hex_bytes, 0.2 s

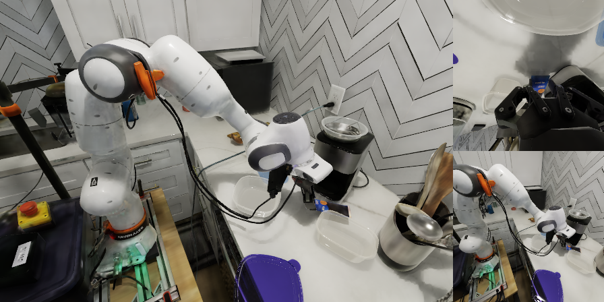R 282 545 464, 38 93 -2, 26 -8 96, 46. Camera 593, -1 58 82, 100 2 0

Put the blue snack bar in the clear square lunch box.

82D81B70E7EC8017C4EC6
